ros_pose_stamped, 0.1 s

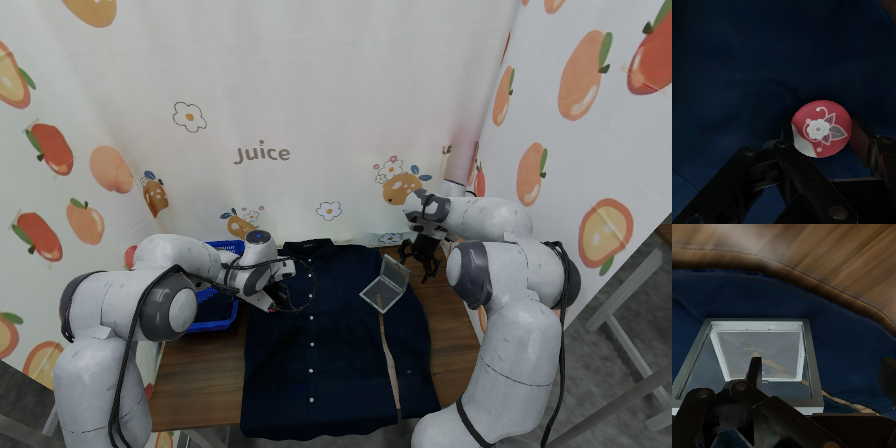R 578 -331 87, -29 34 -89, -76 -65 0, 88. L 555 143 18, 0 4 -100, 55 83 3, 47. Camera -118 -60 1069, 70 -3 -71, -7 -100 -3
right_pose: {position: {x: 0.5780, y: -0.3314, z: 0.0875}, orientation: {x: -0.883, y: 0.409, z: 0.210, w: 0.096}}
right_gripper: {position: 0.0881}
left_pose: {position: {x: 0.5550, y: 0.1425, z: 0.0180}, orientation: {x: -0.289, y: -0.957, z: -0.017, w: 0.007}}
left_gripper: {position: 0.0470}

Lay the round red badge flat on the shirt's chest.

right_pose: {position: {x: 0.5780, y: -0.3314, z: 0.0873}, orientation: {x: -0.883, y: 0.409, z: 0.210, w: 0.097}}
right_gripper: {position: 0.0884}
left_pose: {position: {x: 0.5555, y: 0.1392, z: 0.0152}, orientation: {x: -0.301, y: -0.953, z: -0.001, w: 0.000}}
left_gripper: {position: 0.0071}
